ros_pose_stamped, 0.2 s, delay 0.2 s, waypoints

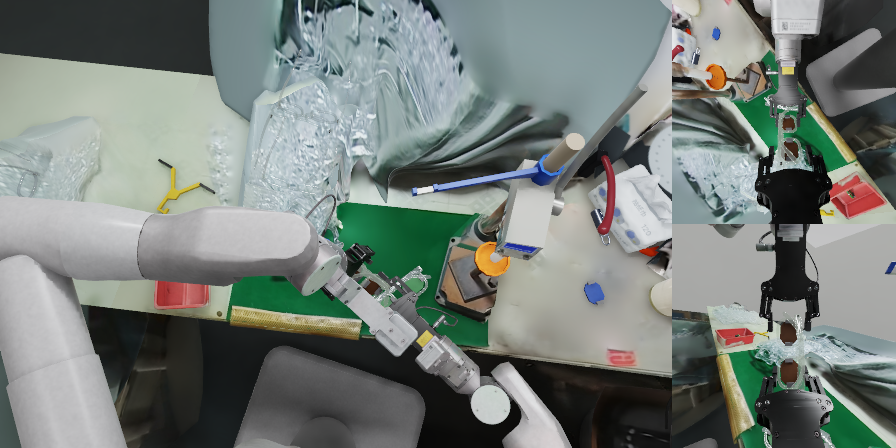R 347 3 133, 47 88 -1, 86 -45 26, 46. L 346 48 214, 16 -24 -96, -87 43 -25, 59. Camera 195 28 1003, 27 8 -96, 30 -96 0
right_pose: {position: {x: 0.3474, y: 0.0030, z: 0.1325}, orientation: {x: -0.557, y: -0.444, z: -0.643, w: 0.282}}
right_gripper: {position: 0.0459}
left_pose: {position: {x: 0.3464, y: 0.0484, z: 0.2139}, orientation: {x: -0.517, y: 0.844, z: -0.143, w: 0.006}}
left_gripper: {position: 0.0592}

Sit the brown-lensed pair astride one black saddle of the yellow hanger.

right_pose: {position: {x: 0.3469, y: 0.0032, z: 0.1334}, orientation: {x: -0.555, y: -0.446, z: -0.642, w: 0.285}}
right_gripper: {position: 0.0000}
left_pose: {position: {x: 0.3417, y: 0.0557, z: 0.2421}, orientation: {x: -0.517, y: 0.844, z: -0.143, w: 0.007}}
left_gripper: {position: 0.0605}
